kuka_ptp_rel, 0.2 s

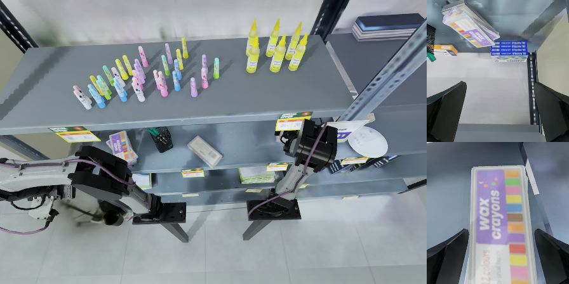R joints -24 101 28 49 -14 -6, 386 -364 45, 91 -14 -39, -16 -99 -1, 86. L joints 91 93 89 -86 27 -89, 102 515 228, 46 1 -89, -2 100 0, 87. Camera -199 15 880, 52 -1 -85, -3 -100 -1

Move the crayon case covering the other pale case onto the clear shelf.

R: GRIP(65.5)
